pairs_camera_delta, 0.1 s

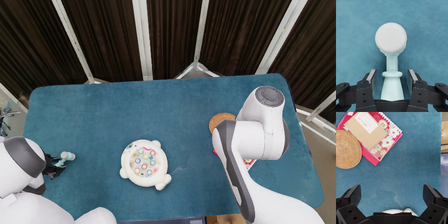R 247 107 927, 0 45 89, -3 89 -45, 85. L -494 236 1189, 36 6 93, 67 67 -31, 42. Camera 1199, 0 -44 -90

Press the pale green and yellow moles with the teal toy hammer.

L: position x=-4 y=-1 z=-10 rotation rx=+0.1 ry=+0.0 rz=+0.1 grip=+4
